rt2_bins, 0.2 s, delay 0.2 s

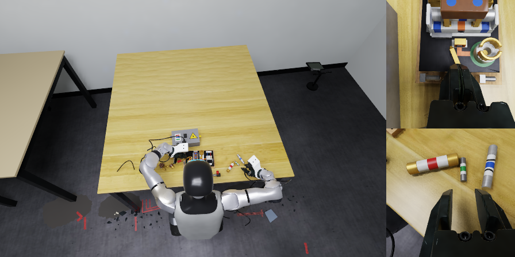R 238 -280 38, 58 51 -63, 65 -76 -1, 25. L 315 64 37, 1 -64 -77, -100 2 -2, 0. Camera -199 20 1181, 53 -1 -85, -3 -100 -1

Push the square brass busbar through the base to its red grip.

0 128 128 128 128 128 128 175 128 127 128 128 128 128 255
